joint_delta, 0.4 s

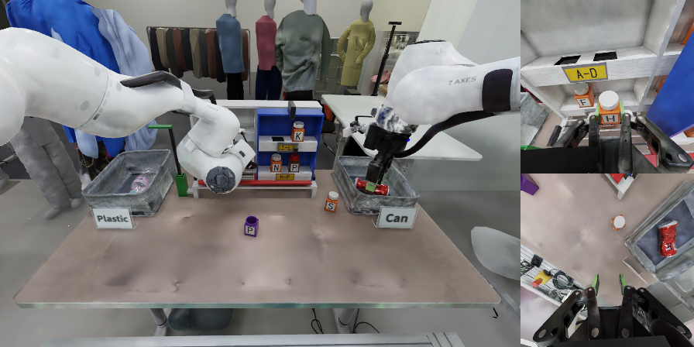R joints 53 -22 -38 -131 -14 113 -21, 448 -322 194, 0 0 -100, 72 -70 0, 47. L joints -3 23 -29 -112 125 140 -130, 696 93 137, 94 1 -34, 1 -100 0, 39. Camera -58 15 561, 83 -3 -55, -2 -100 2

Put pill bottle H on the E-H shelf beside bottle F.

R500500500500500500500499 L502526503538502508518461
